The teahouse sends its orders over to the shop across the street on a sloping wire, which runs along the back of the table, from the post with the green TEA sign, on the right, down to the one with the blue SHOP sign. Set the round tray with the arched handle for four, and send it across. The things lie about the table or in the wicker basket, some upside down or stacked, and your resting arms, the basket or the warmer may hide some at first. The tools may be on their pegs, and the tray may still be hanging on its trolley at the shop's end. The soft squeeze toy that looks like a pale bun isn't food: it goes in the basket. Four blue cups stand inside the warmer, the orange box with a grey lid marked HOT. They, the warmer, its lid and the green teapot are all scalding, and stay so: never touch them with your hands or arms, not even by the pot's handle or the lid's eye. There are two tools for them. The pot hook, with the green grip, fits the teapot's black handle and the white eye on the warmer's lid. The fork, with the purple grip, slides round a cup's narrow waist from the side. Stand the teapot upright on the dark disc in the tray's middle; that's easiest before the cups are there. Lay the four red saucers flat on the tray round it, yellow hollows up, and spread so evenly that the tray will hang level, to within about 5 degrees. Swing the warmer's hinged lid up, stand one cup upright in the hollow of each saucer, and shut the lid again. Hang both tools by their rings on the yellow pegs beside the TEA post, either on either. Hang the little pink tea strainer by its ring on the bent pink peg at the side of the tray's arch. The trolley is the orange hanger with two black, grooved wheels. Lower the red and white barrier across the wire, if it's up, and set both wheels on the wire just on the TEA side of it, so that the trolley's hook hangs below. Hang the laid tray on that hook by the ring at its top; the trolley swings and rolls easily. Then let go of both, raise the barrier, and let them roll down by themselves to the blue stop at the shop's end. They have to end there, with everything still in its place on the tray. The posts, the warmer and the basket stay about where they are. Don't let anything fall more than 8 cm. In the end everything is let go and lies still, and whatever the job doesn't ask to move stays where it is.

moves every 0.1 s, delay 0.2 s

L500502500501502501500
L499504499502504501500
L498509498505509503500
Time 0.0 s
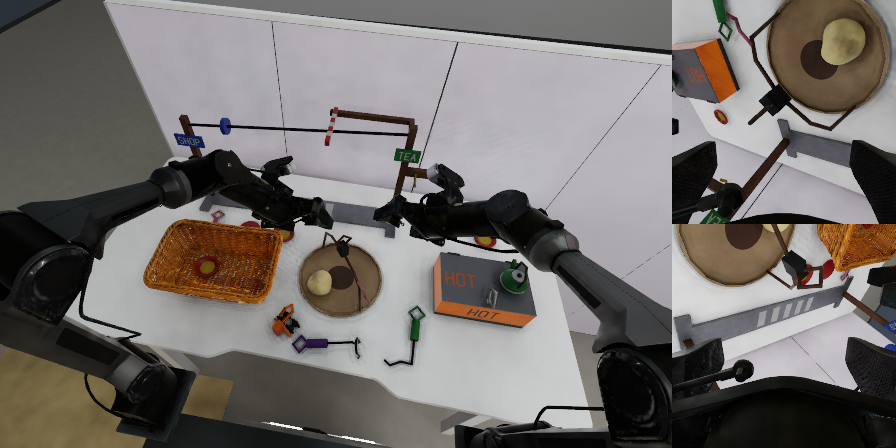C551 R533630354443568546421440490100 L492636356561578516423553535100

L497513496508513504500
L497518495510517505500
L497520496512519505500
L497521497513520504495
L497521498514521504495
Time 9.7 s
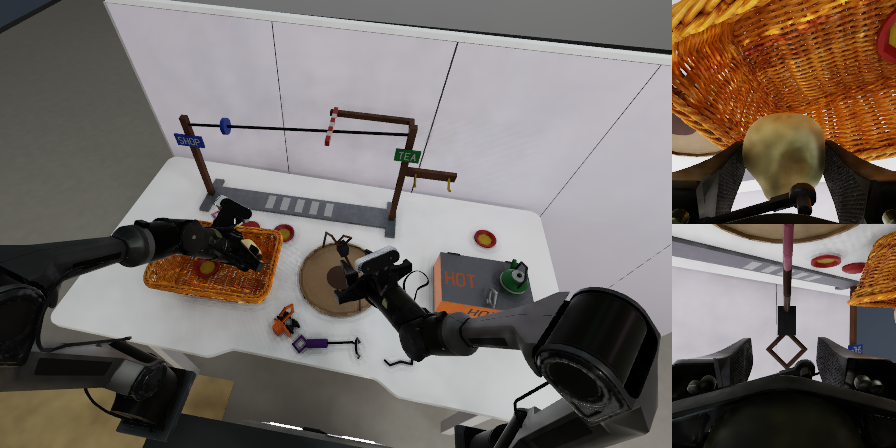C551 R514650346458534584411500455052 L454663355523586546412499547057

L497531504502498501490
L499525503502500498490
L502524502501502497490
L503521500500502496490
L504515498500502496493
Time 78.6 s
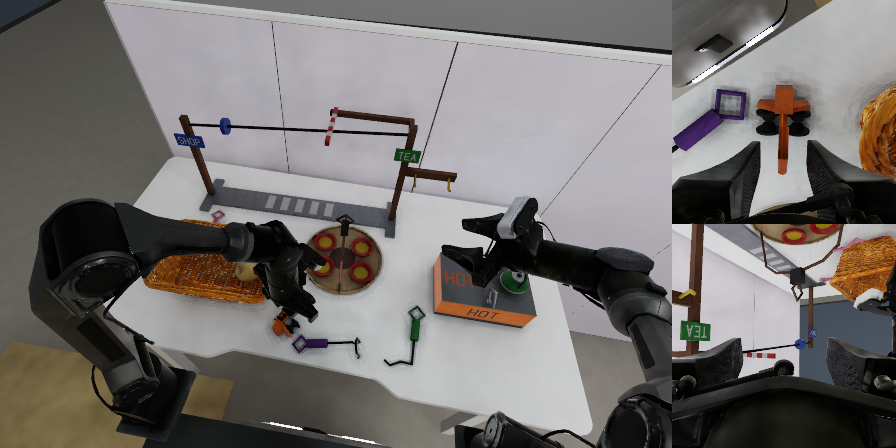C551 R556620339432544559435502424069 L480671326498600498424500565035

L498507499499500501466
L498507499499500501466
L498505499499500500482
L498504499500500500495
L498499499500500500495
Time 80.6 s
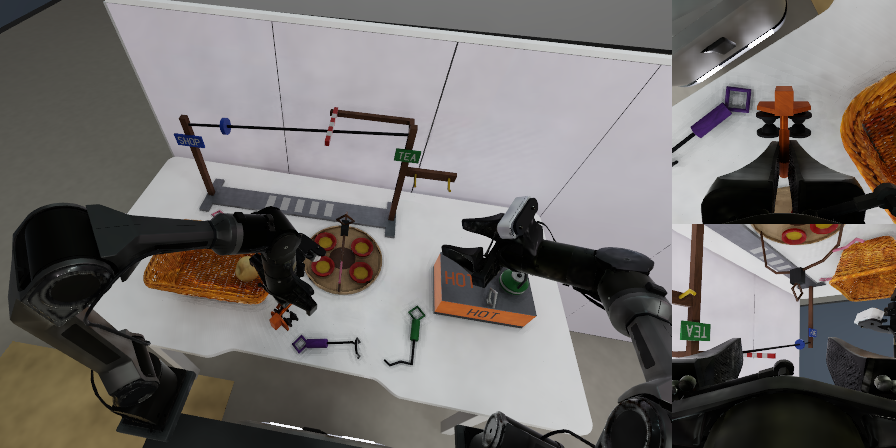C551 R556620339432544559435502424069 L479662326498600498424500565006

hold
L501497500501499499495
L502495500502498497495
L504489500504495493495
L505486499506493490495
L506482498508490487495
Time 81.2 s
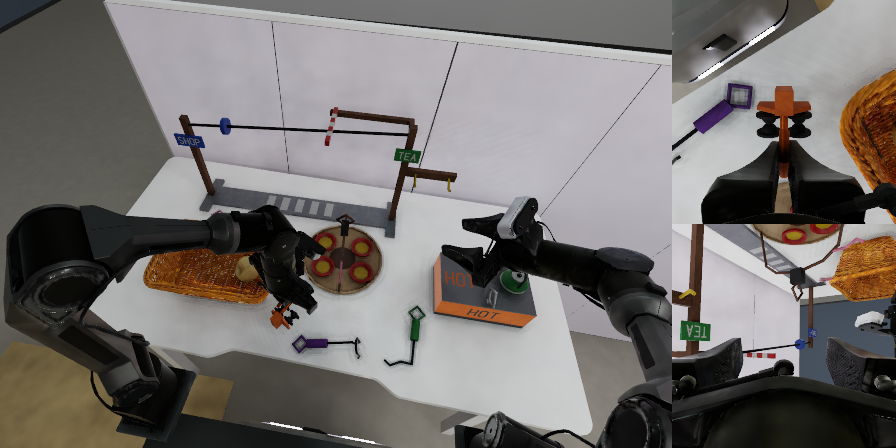C551 R556620339432544559435502424069 L479659326501600500423501564006

L508480499509488484495
R499499499500502500500 L510478500509487481495
R498498498499504500500 L510478501509487480495
R496495496499510500500 L511478501508488480495
R492493493499514501500 L511479501507488479495
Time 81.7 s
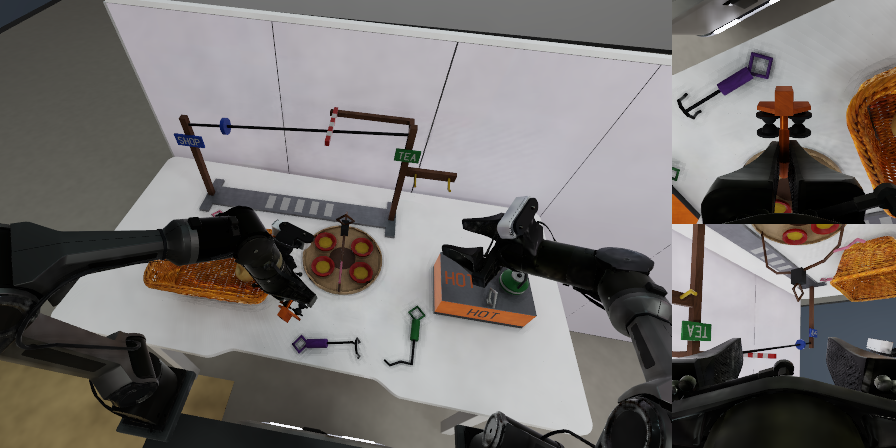C551 R557619339433544560434502425069 L482650325522597513415512552006

R489491491499518504495 L511479502506488479495
R489490491500520507495 L512478502506488478495
R489489491500521511495 L512478503505489477495
R489488491500520513500 L513478503504490477495
R490488490500519517500 L514478503503491476495
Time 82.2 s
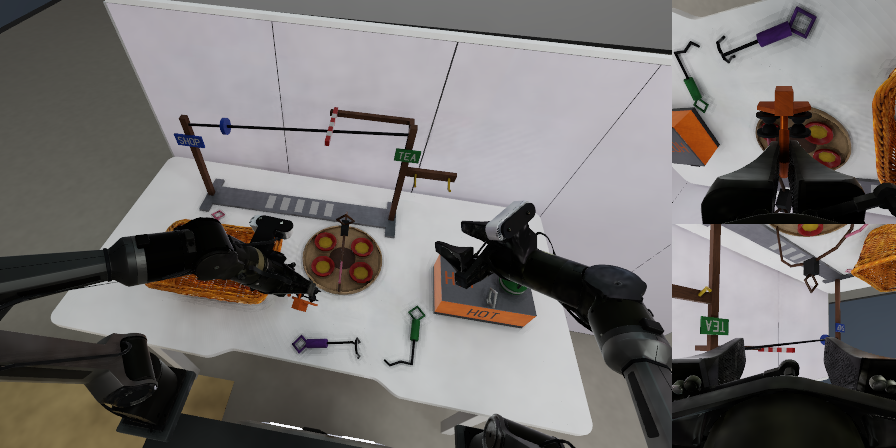C551 R552616336447541574419499442063 L486640325545585527414533539006

R490488490500517519500 L514477503502491476495
R491488491500515521495 L514477503502491475495
R492488491499513522495 L515477503501491475495
R492488491498511522495 L516476503500492475495
R492489491497510523500 L516475503500493475495
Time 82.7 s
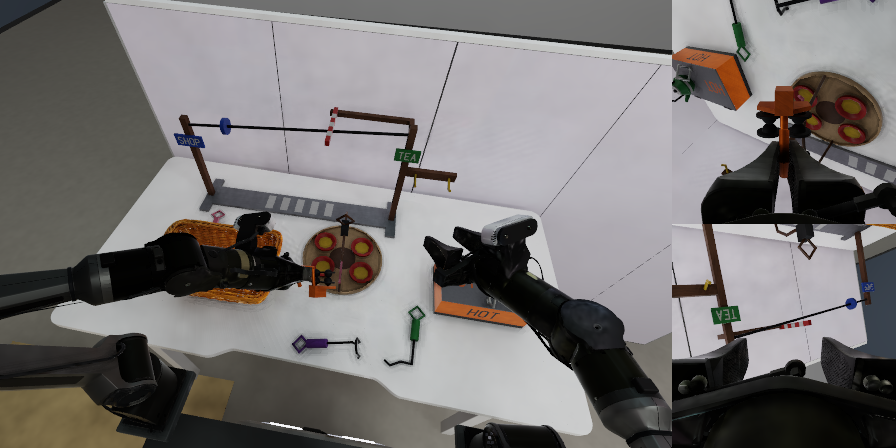C551 R546610332455528585411474461057 L491631327566565538425560528006

R492489490497509523500 L517475504499495474495
R493490490497508524500 L517474504499495474495
R493490491496507524495 L518473504498496474495
R493490491495506523495 L517473505497496474495
R493490491495505523500 L517474506495497474495
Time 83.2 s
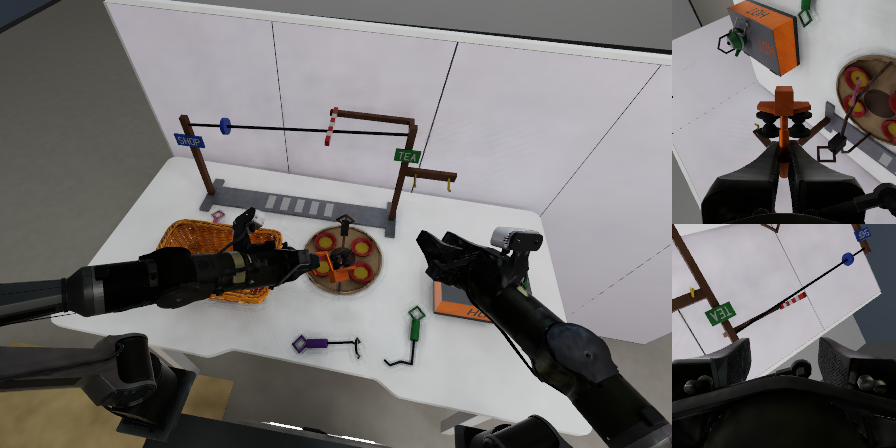C551 R541605329456518588421445472052 L497621328581540543447582522006

R493489491495505523500 L518476507494498474495
R494488491495505523500 L519477506494499474495
R494488492495504522500 L518476506495500475495
R494487492494504523494 L518476508494501475495
R493486492493504523494 L517476509493502475495
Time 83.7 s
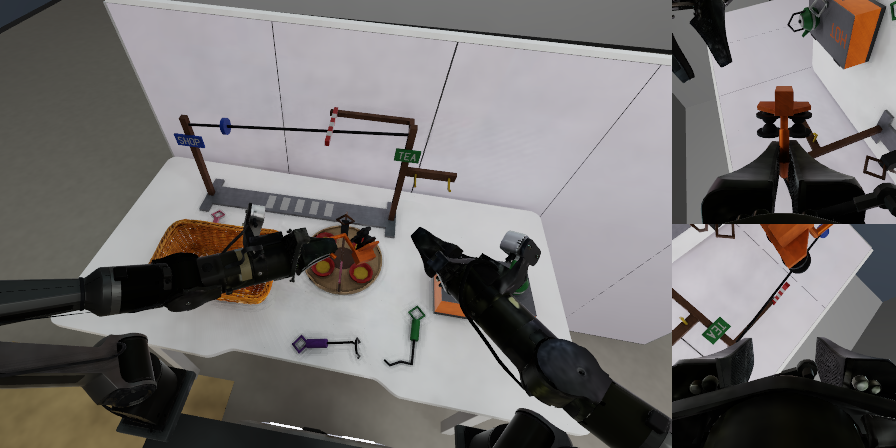C551 R536602325456514589440422482051 L505612330589517543475596515006

R497488495496503516500 L512483506495502483495
R499488495496504514500 L511482504497502484495
R498490496496503513500 L511482505497502485495
R496490495496503513500 L512482506497503484495
R498493498498503509500 L508485505498502488495
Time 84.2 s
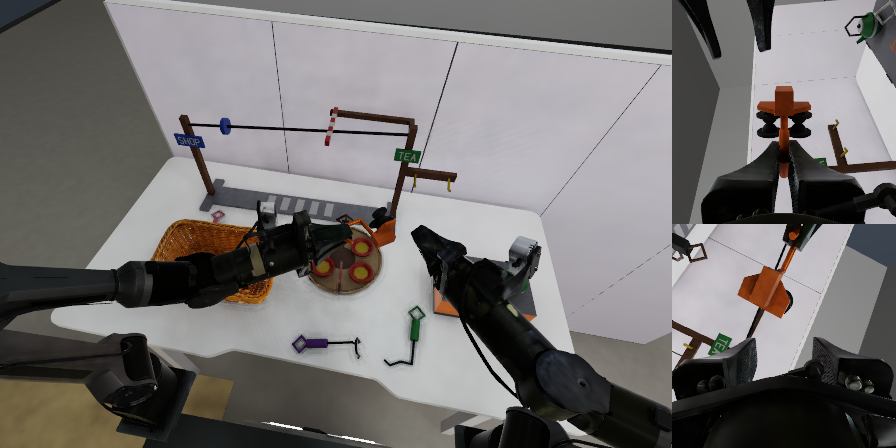C551 R533598322456510589461408491045 L510606332592499540499600506006

R498495498498503507500 L506487504499502490495
R497495498499502506500 L506488504499502491495
R496494498499502507500 L506489504499502491495
R497494498498502507500 L506489503499502490495
R498495499499502505500 L505491503499502492495
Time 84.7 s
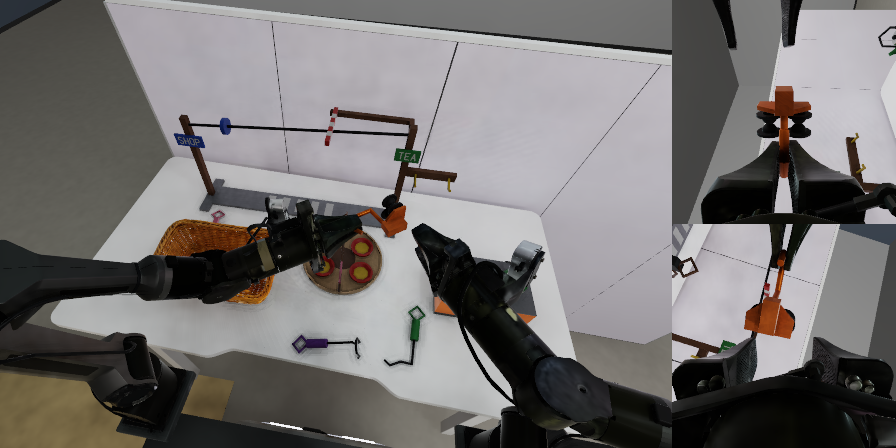C551 R532596321457510590472404497045 L513602333592489538512599501006

R498495499499501504495 L504491503499502492495
R497495499499501504495 L504490503500502492495
R498496499500501503500 L503492503500501494495
R499497500 L501494502501500496495
R499498500 L500496502501500497495
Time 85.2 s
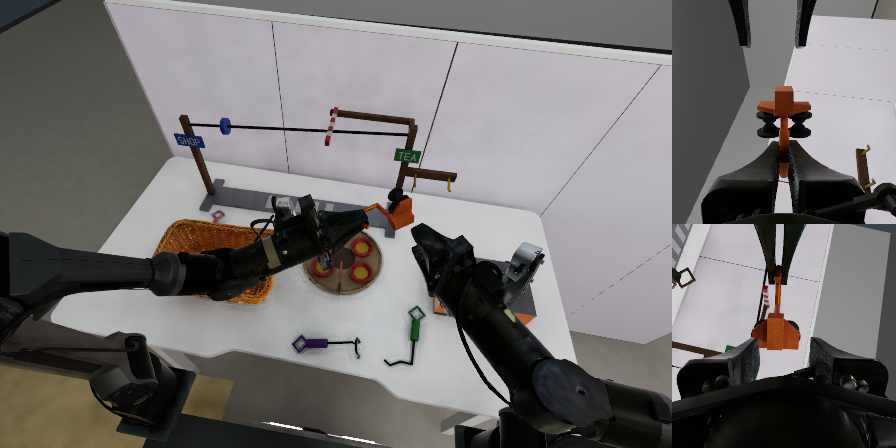C551 R531595320458510590479402501041 L515599334591482536520598498006

R499498500 L500497501
R499497500 L500497501
R500497500 L500497502
R500498500 L500498502
L500498501
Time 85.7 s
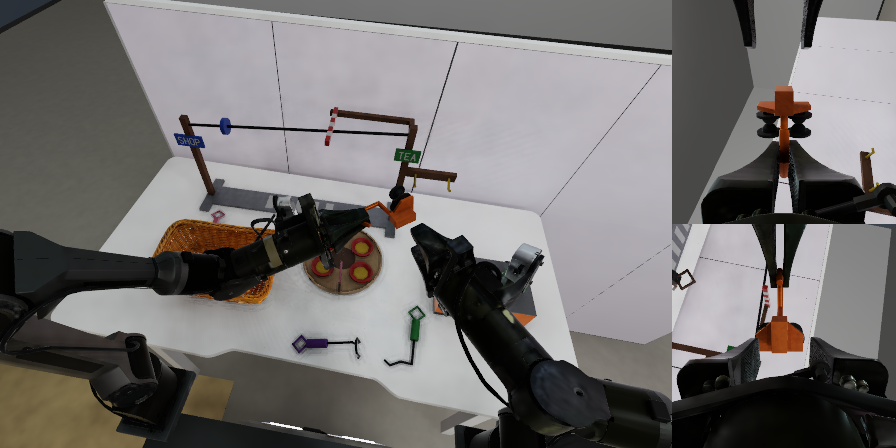C551 R531595320459509591479402501041 L516599334591481536521598499006

hold
hold
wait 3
R498501504
R497501508
R494501514
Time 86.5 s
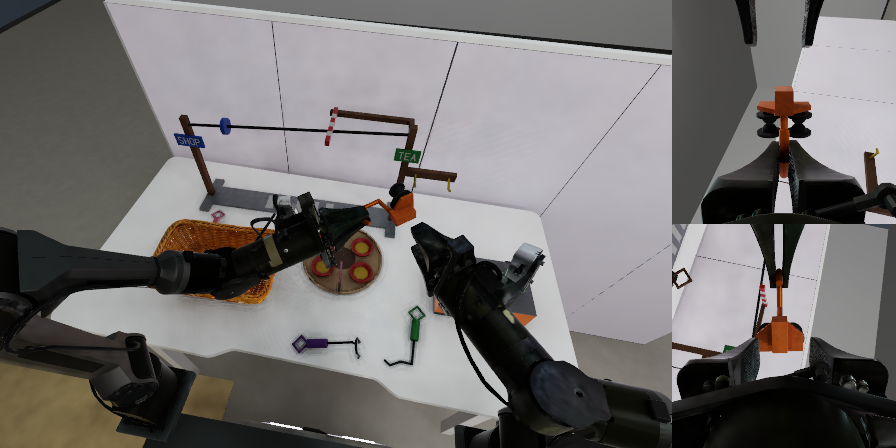C551 R532595321460508591479402500041 L516598334591480536522598499006

R492500516
R491500516
R492499511
R493499509500497500500
R494499508
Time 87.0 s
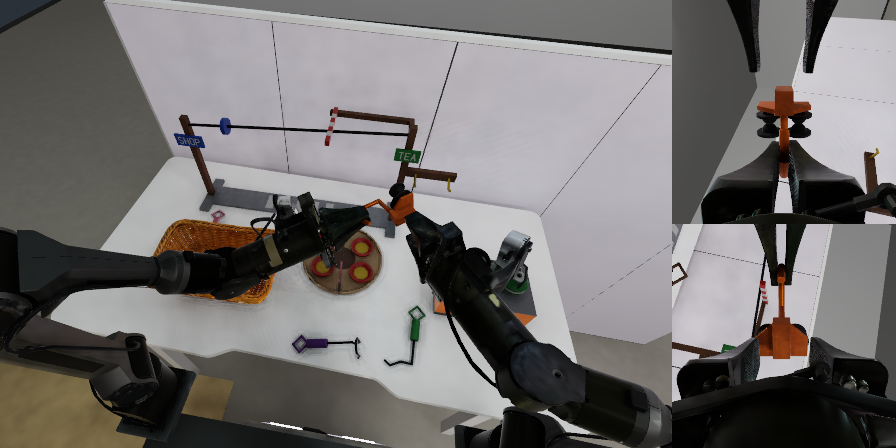C551 R529595327460509591478402500041 L516598334591480536522598499006

R495499508
R494499508
R496499507
R497499506
R497498505500498501500
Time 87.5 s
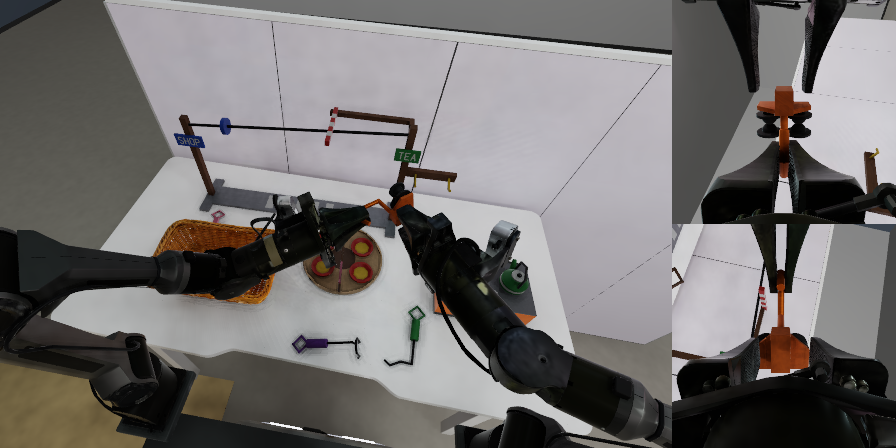C551 R527596330458509590478403499041 L516598334591480536522598499006

R497498503
R498498501
hold
hold
R500499501500500501460
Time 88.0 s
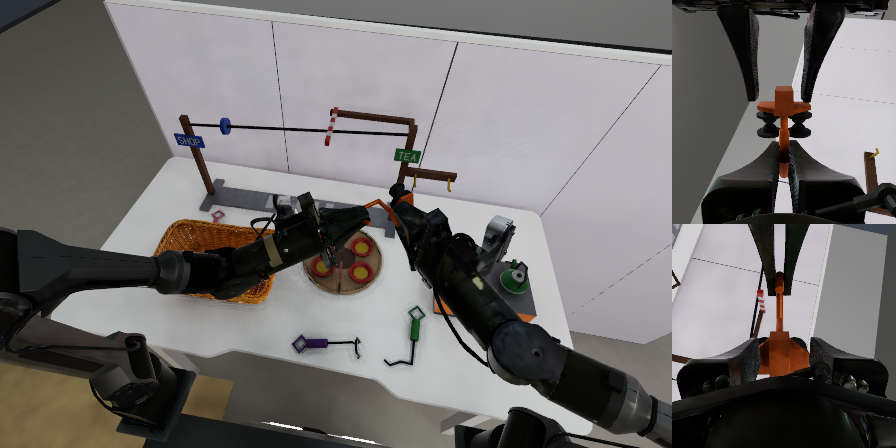C551 R527596331457509590478402499041 L516598334591480536522598499006

R500499501500500501460
R500499501500500500476
R499498500500499500486 L500503500
R499498500500500500486 L500503499
R499499500500500500486 L500503499
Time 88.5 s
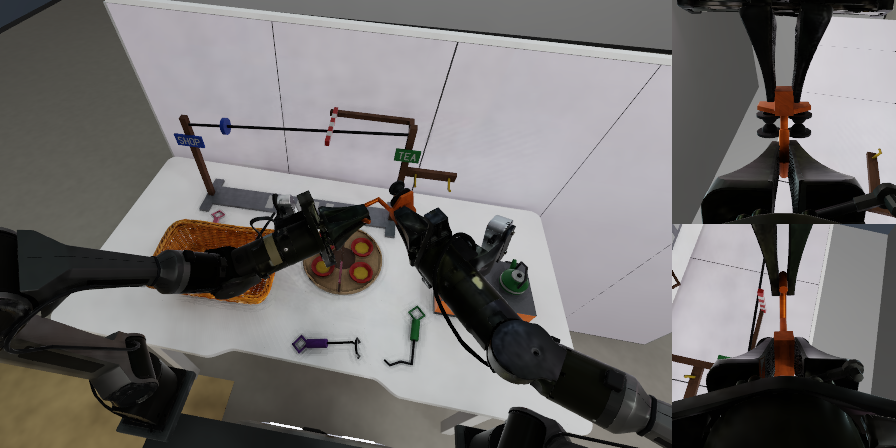C551 R527596331457509590478402499015 L515598334591479536523597500006

R500498500 L500503499
L500502500
L500502500
L500502500
L500502499
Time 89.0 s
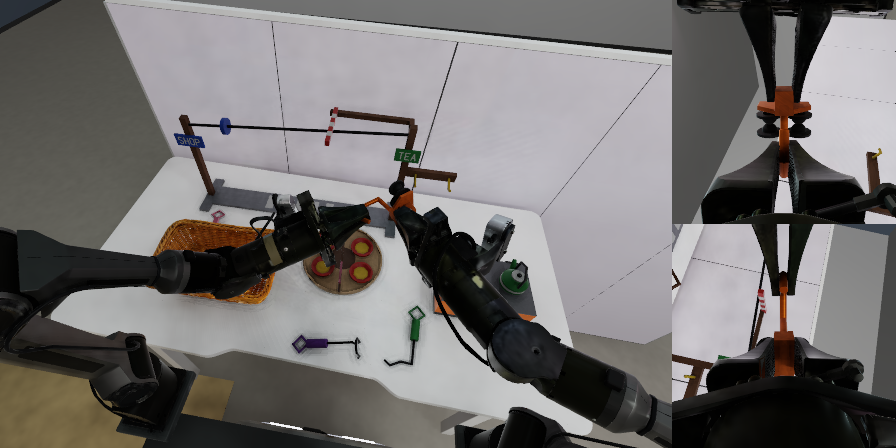C551 R527596331457509590478402499015 L515598335591479536523597499006

L500502500
L500502500
L500502500
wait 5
L500502500500500501529
L500502500500500501529
L500500500500500500519
R500504499 L500496500
R499504499 L500496500
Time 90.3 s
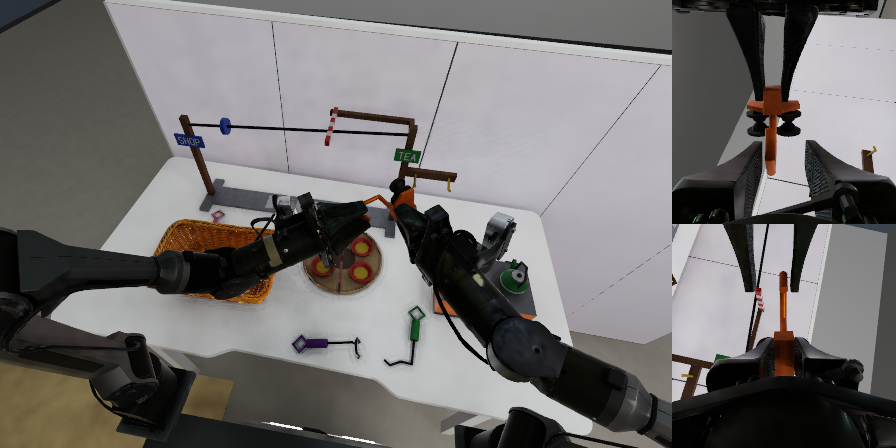C551 R527595332457508590478402499016 L515599335591481537521598499034

R499504499 L500496500
R500504500 L500496500
R500503500 L500496500
R501503500 L500496500
L496498498
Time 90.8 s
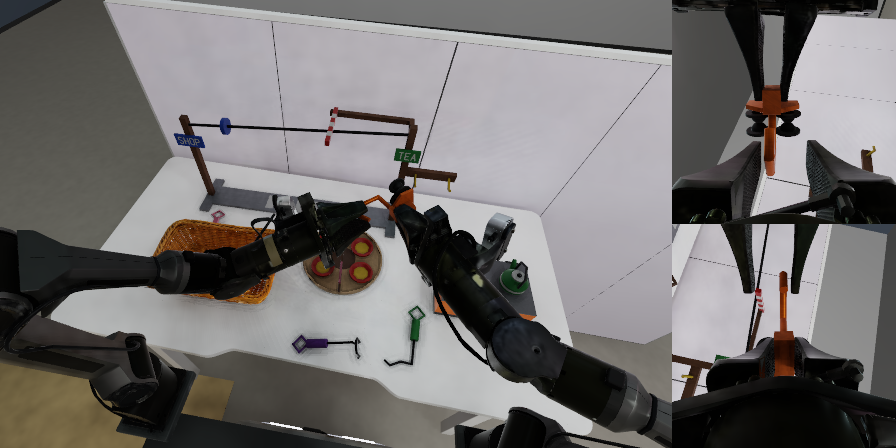C551 R527595331457509590478402499016 L515599335591481537521598499034

L491500496
L482504493501499501500
L474506490501498502500
L470508491504496505500
L470511492506494508500
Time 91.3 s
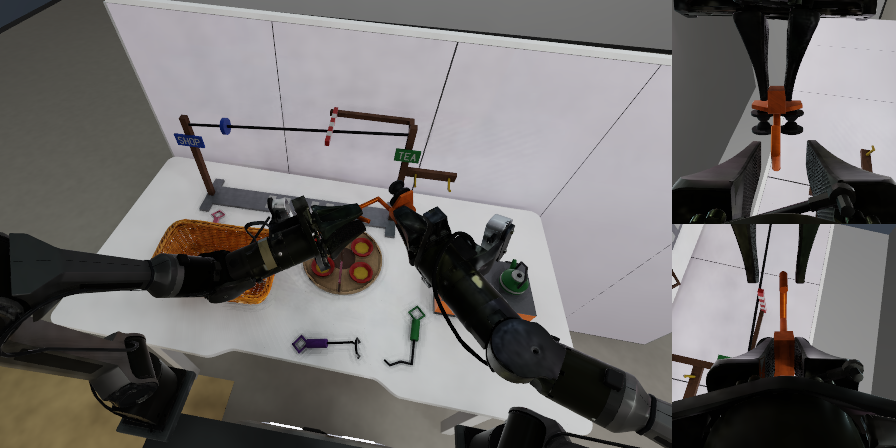C551 R527596331457509590478402499016 L510600332591481537521598500034

L475514497509492514500
L480517500511491518500
L484518504511491520500
L485519505511492520500
R500500498 L485519504511493521505
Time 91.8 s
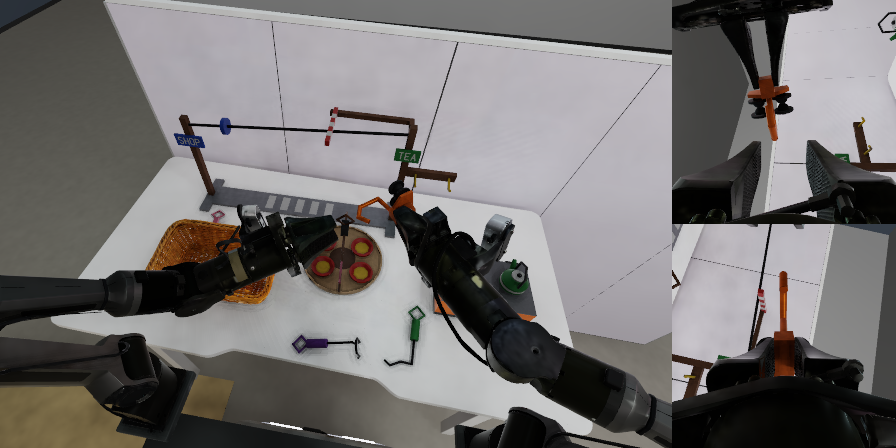C551 R527596331457509590478402499016 L502604330590490543504599515034

R501500497501500498490 L485519503511493521505
R501501499502501494490 L484519504511494522500
R501500502502502491490 L484519504511495523500
R499501510503505486490 L485519503510496523500
R496500517504506482490 L485517503510497523500
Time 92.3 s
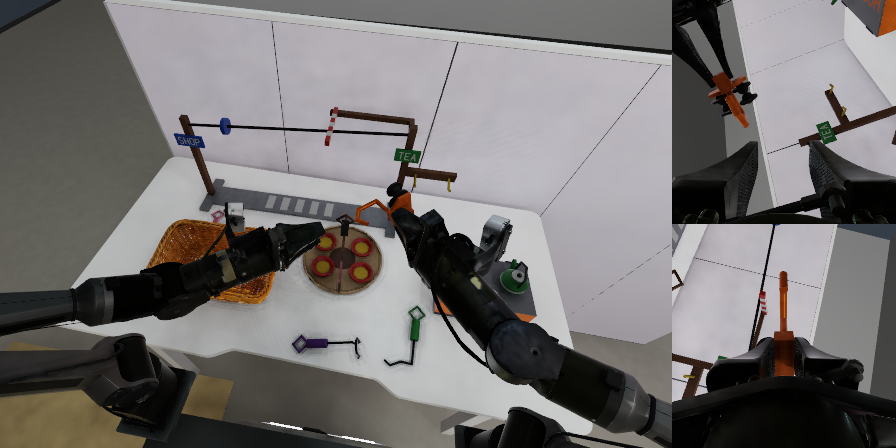C551 R526597331458511590471404498016 L495611332586510550471590533038

R493500522505507479490 L485514503509498522505
R491501524505508478490 L485514503509499522505
R490502526505508477490 L485514502508501523500
R491501526505508477490 L484514503508501523500
R490502526505508477490 L484514503507502523500
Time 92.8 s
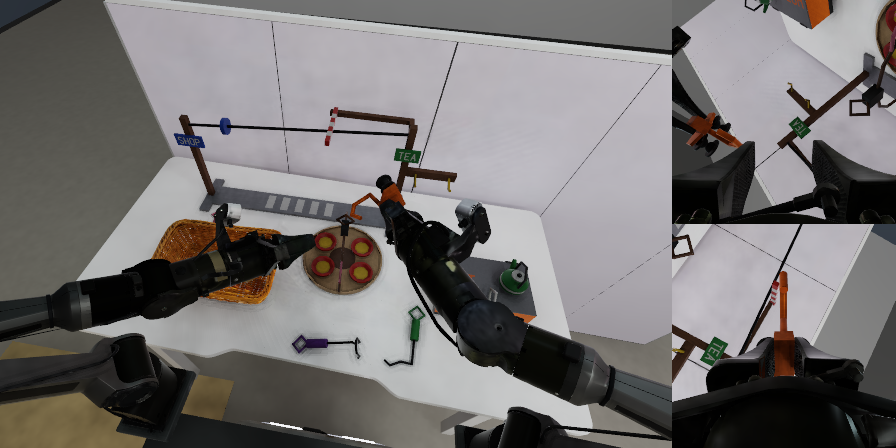C551 R522599340470517594443418497016 L490618333580530553445571544043

R490503527505508477490 L484514503507503524500
R490504527505508477490 L483514503506504524505
R490505527506508477490 L483514503505505524505
R491505527506508477490 L483514502504507523500
R491505527506508477490 L484514501503508523500
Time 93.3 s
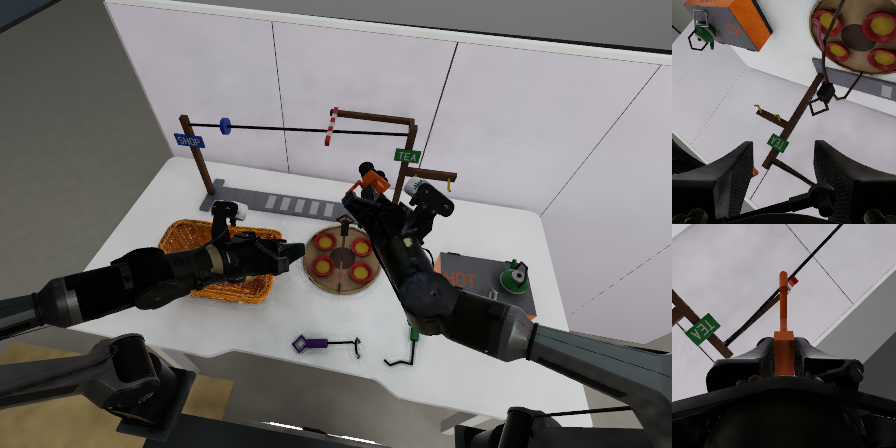C551 R516603350483520597421439498016 L484623334570548553429546553047

R491504527506508477490 L485515500502509523500
R491504528507508477490 L485516500500509523500
R492505528507508476490 L485516500499510523505
R493505529507508476490 L485518499498511522505
R493506529506508476490 L484518499497512521500
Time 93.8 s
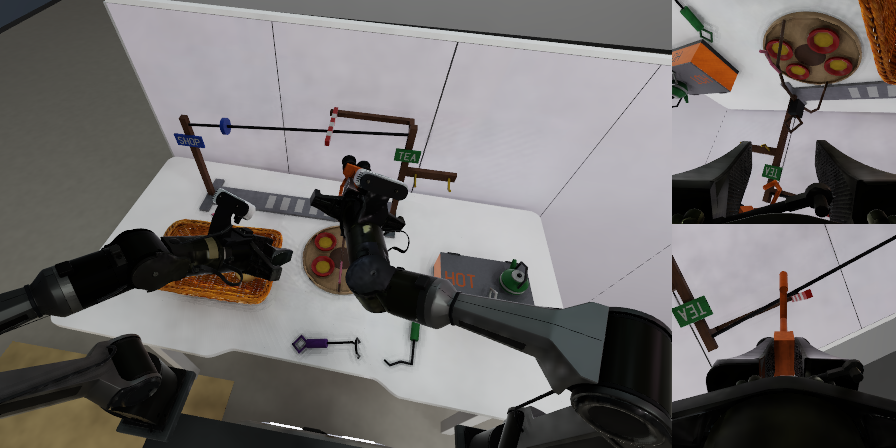C551 R510609362496517599405468502016 L478627335559565548426520564050

R493506529506508477490 L484517499496512521500
R495505530506508479490 L485516498495514520500
R497504531506508480490 L485516498494514519500
R501500532506506485490 L485516498493515518505
R504497529505505490490 L487514497493513515505
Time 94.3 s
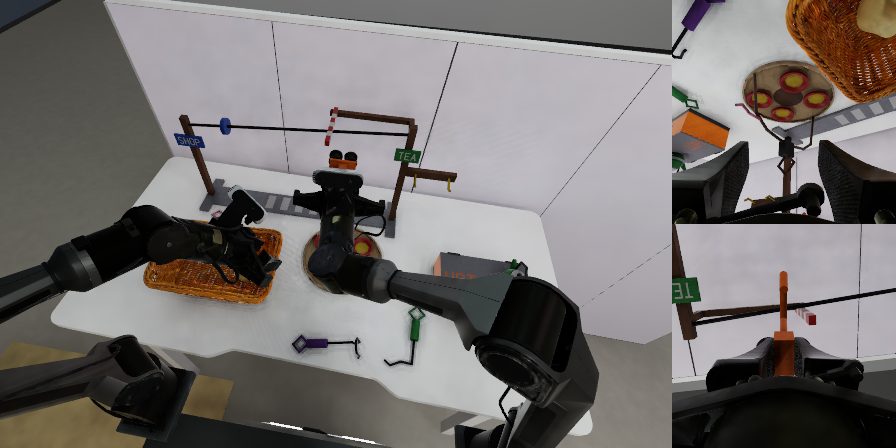C551 R505616375509509599400501509016 L471635336543584534438500578053

R505494525504504493490 L489511496493511511500
R505492521503503496490 L492509496493509508500
R504492517502502498490 L494507496494507506500
R503492514 L495505496494506505500
R503493511 L496504496495504504500
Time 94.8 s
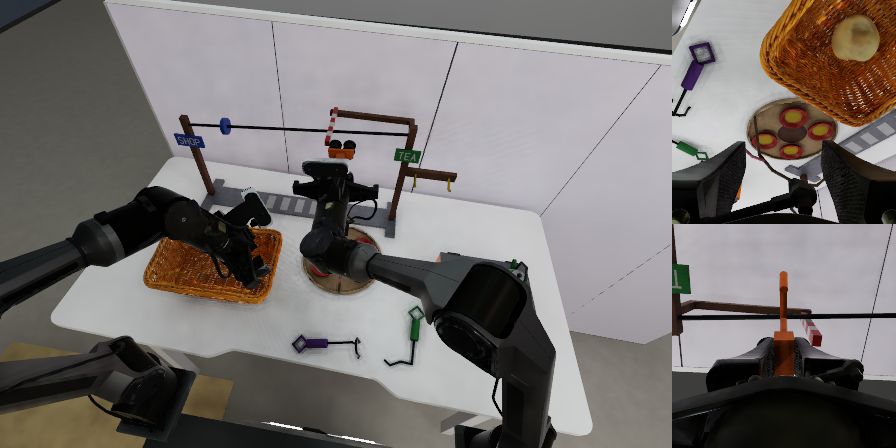C551 R506617384513506599401509513016 L468639336535591524450497586057

R503493510 L496504496495503503500
R502493507 L497503496496502502500
R502493507 L497503496496502502500
R502493508 L497503496495503502500
R502493508 L497503496495502502500
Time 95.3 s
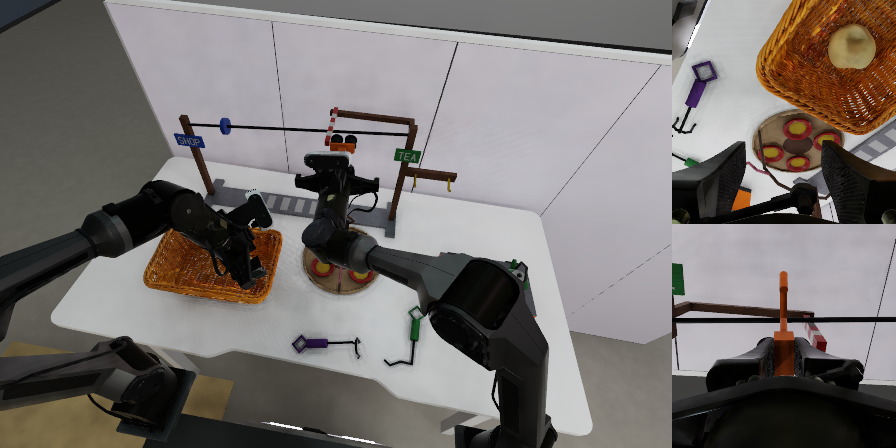C551 R506617388514506599401509513016 L466640336532593519455497589057

R503493506 L498502496496501501500
R502493503 L499501496496500500500
R501493501 L500500496497500500500
R501492501 L500500495497500500500
R501492501 L500500495497499500500
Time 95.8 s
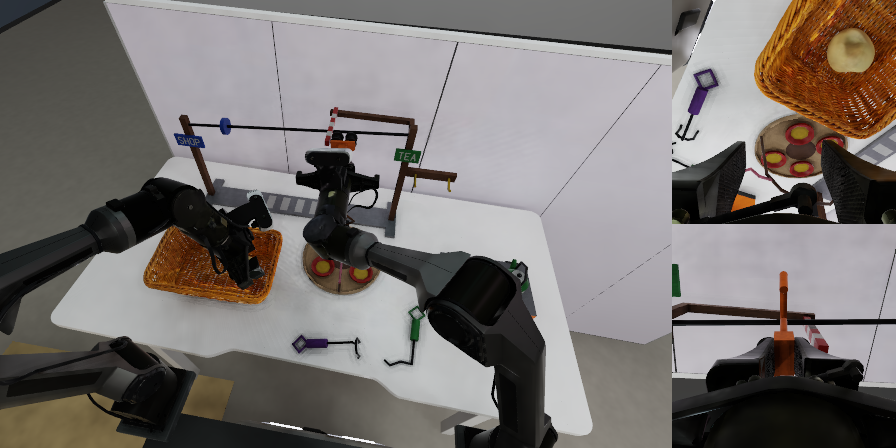C551 R507617390514506599401509513016 L465641336530594517457498590057

R501494501 L500500496
R501495500 L501500498
R501497500
R501498500
R501498500
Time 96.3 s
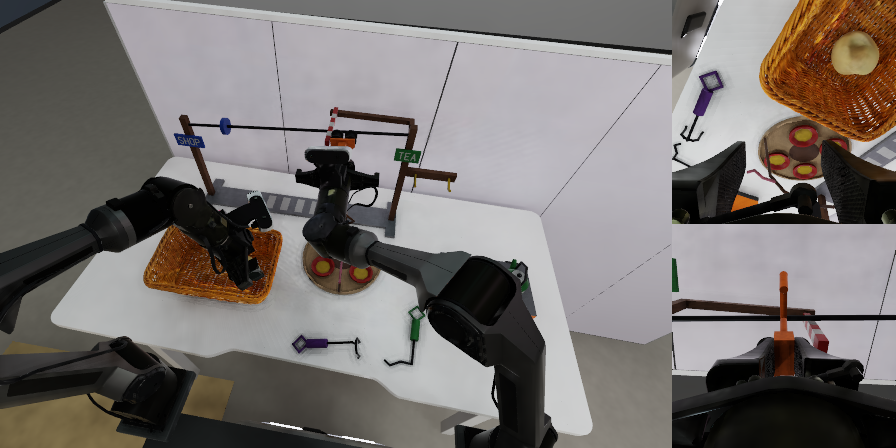C551 R507616390514505599401509513016 L465641335530594515457500590057

R501498500
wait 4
R502500503
R503500506
R506501512
R506504517
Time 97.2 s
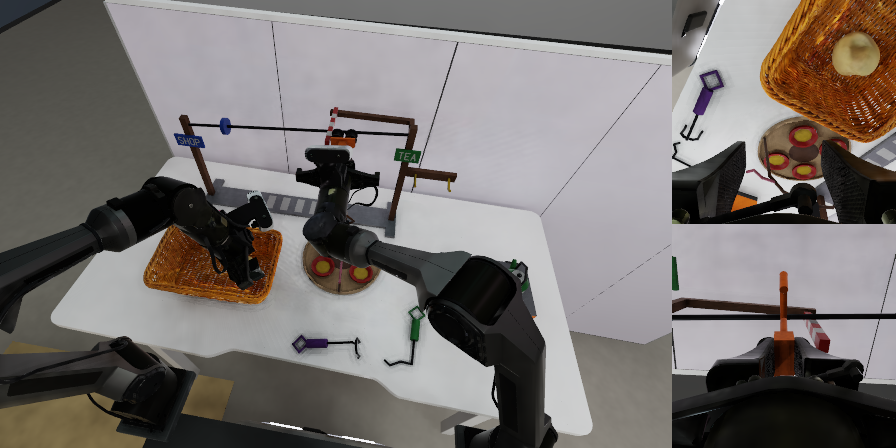C551 R508614391515504599401509514016 L465641335530594515456500590057

R503507514
R500508512
R499506511
R497504510
R497503510
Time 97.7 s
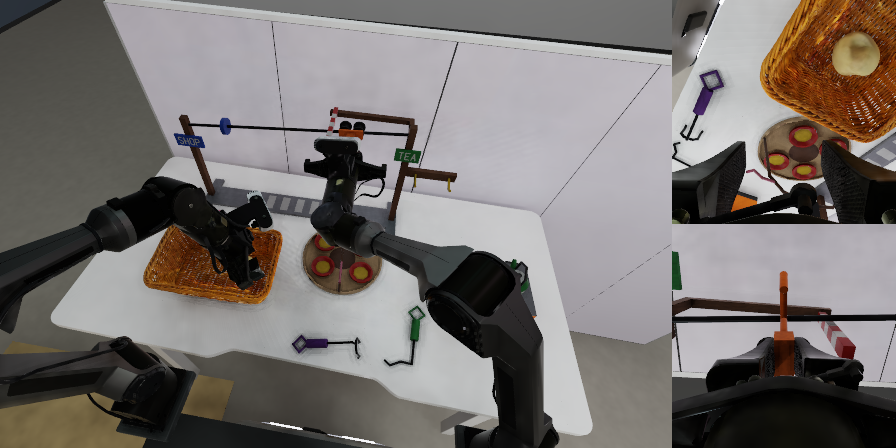C551 R511614397516504599402508515016 L465641335530594515456500590057

R497503510
R498503512
R500504510
R501505510
R501506511
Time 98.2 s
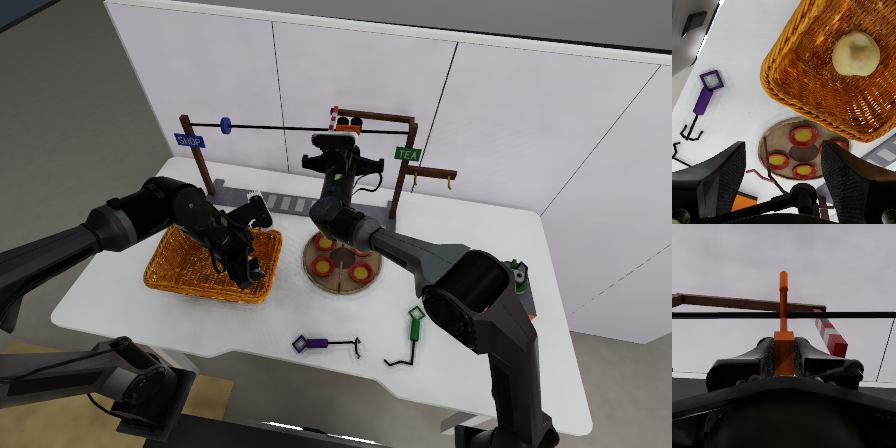C551 R509613399515504599401509514016 L465641335530594515456500590057

R501506510
R501507509
R501507509
R501508508
R501508506
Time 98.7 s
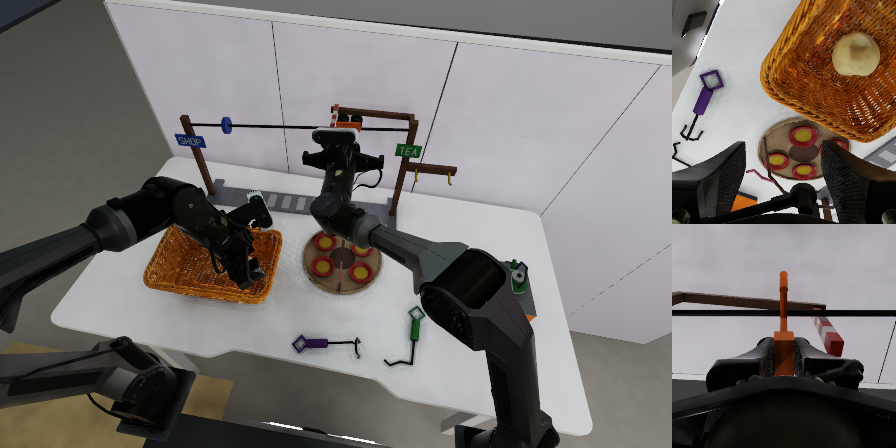C551 R510613401515503599401509514016 L465641335530594515456500590057

R501508505
R501508505
R501508505
R501508505
R501508505
R501508505
R501508504
R501508503
R501508500499498500490
R501508497
R501509496498497500490
R500506496
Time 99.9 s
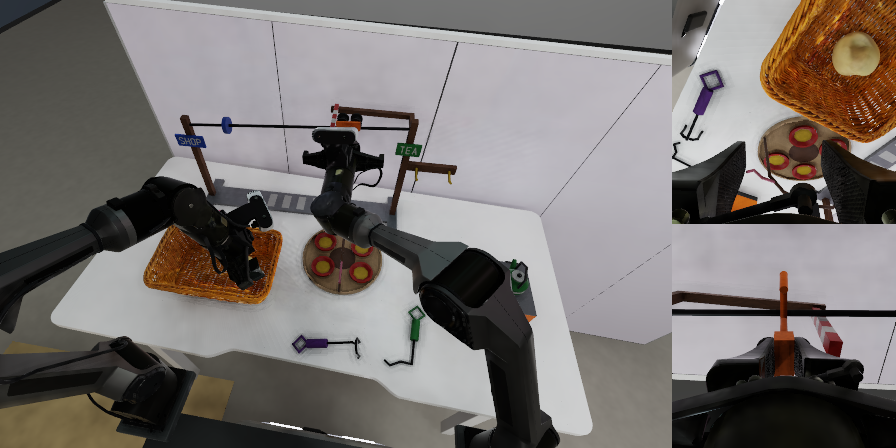C551 R510615401514504599401510513015 L465641335530594515456500590057

R499501496
R498499497
R498499497
R497499497
R498499497
